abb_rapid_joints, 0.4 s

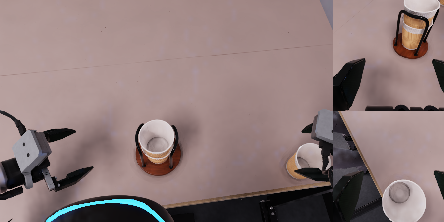R joints -40 -115 70 17 67 -23 71, 185 -323 135, 25 50 -83, 88 -47 -2, 81. L joints -15 50 16 -31 -27 50 -67, 247 105 128, 34 -84 -43, -92 -38 2, 81. Camera 70 -41 678, 39 -6 -92, -14 -99 0
T_ROB_R: MoveAbsJ [-39.6,-114.8,69.6,17.2,67.1,-22.7,70.5], vmax, fine, tool0;
T_ROB_R: g_MoveTo 81.3;
T_ROB_L: MoveAbsJ [-15.3,49.9,16.4,-31.1,-26.8,49.8,-67.4], vmax, fine, tool0;
T_ROB_L: g_MoveTo 81.4;

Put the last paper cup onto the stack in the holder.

T_ROB_R: MoveAbsJ [-38.6,-111.1,74.1,31.0,71.7,-28.3,76.8], vmax, fine, tool0;
T_ROB_R: g_MoveTo 81.8;
T_ROB_L: g_MoveTo 81.8;
